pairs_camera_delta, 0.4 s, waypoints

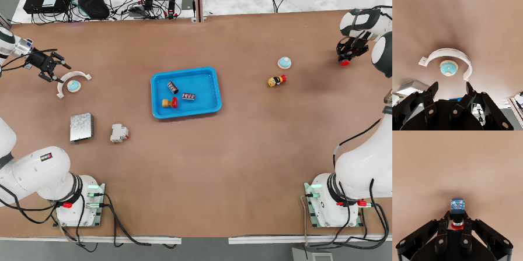R 754 -367 1191, 7 39 92, 98 14 -14, 39. L -656 -279 1184, 63 42 66, 26 -91 33, 80. Camera 1029, -6 -38 -92

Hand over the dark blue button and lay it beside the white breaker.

R: position x=-6 y=-15 z=-49 rotation rx=-0.2 ry=-1.0 rz=+0.4 grip=-39 | L: position x=+1 y=+8 z=-11 rotation rx=-1.8 ry=-0.5 rz=-0.7 grip=-1
